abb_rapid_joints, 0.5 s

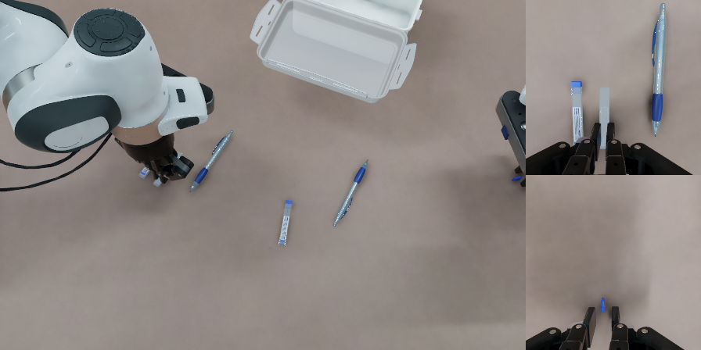R joints 44 9 -27 -157 18 163 -100, 377 -446 17, -1 0 -100, 99 16 -1, 21. L joints -19 27 -24 -130 24 153 -33, 376 154 13, 0 0 -100, -50 -87 0, 10. Camera 0 -3 799, 43 -1 -90, 0 -100 1
T_ROB_R: MoveAbsJ [44.1,8.8,-27.1,-156.9,17.9,162.7,-99.8], vmax, fine, tool0;
T_ROB_R: g_MoveTo 20.6;
T_ROB_L: MoveAbsJ [-19.0,26.8,-24.3,-129.9,24.0,152.5,-32.7], vmax, fine, tool0;
T_ROB_L: g_MoveTo 10.0;

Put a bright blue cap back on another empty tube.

T_ROB_R: MoveAbsJ [44.5,8.9,-27.2,-157.2,17.5,163.4,-99.0], vmax, fine, tool0;
T_ROB_R: g_MoveTo 1.8;
T_ROB_L: MoveAbsJ [-15.0,21.4,-29.2,-131.4,18.0,149.1,-28.3], vmax, fine, tool0;
T_ROB_L: g_MoveTo 8.8;
